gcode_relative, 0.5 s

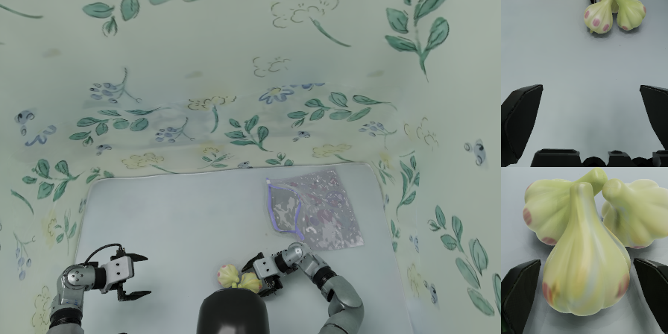R 209 -16 23, -33 79 -52, 93 36 -3, 74. L 213 250 156, 15 -74 -66, -98 -18 -2, 78. Camera 17 -23 1070, 48 -1 -88, -4 -100 -2

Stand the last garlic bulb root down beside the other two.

T1 G91 G1 X14.9 Y-36.1 Z25.7 A0.0 B0.2 C-0.1 S75.5
T2 G91 G1 X0.0 Y0.0 Z0.0 A0.0 B0.0 C0.0 S78.7
